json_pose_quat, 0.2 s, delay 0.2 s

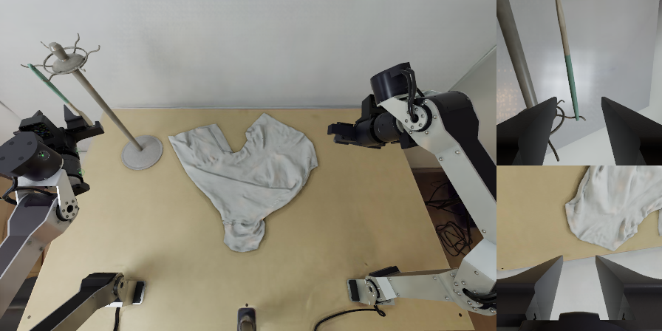R 353 -253 240, 41 11 -90, 5 99 15, 41. L 365 431 330, 88 47 0, -46 88 12, 46. Camera 41 3 702, 46 -1 -89, 0 -100 1
{"right": {"position": [0.353, -0.253, 0.240], "rotation": [0.210, 0.042, 0.975, 0.066], "gripper": 0.041}, "left": {"position": [0.365, 0.431, 0.330], "rotation": [0.673, -0.129, 0.697, 0.212], "gripper": 0.046}}

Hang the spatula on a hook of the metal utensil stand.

{"right": {"rotation": [0.209, 0.042, 0.975, 0.066], "gripper": 0.042}, "left": {"position": [0.363, 0.430, 0.331], "rotation": [0.674, -0.129, 0.696, 0.212]}}
